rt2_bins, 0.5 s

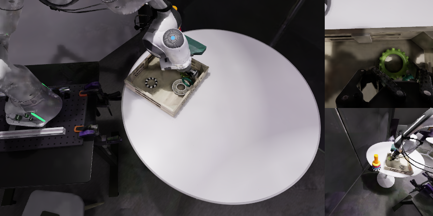R 636 156 15, 27 26 -93, 72 -70 1, 67. Camera 469 -437 826, 4 45 -89, 100 -8 0

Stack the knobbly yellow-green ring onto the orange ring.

0 114 163 197 128 128 197 114
